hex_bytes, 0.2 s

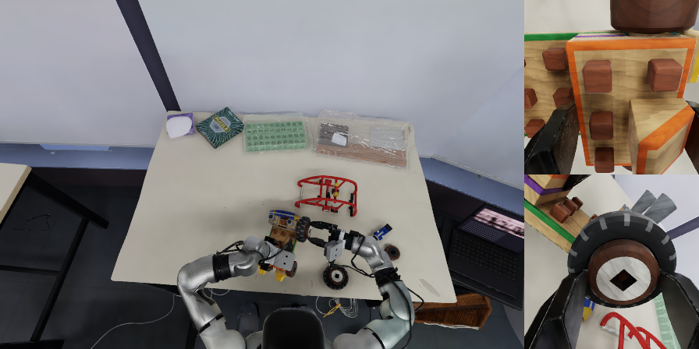R 153 858 256, -90 27 35, 1 -77 64, 51. L 35 894 185, 34 94 5, -33 17 -93, 63. Camera 1021, 0 88 48, 100 0 0

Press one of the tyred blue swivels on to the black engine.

8117F88387F880A8168758608128017EE85487C61B
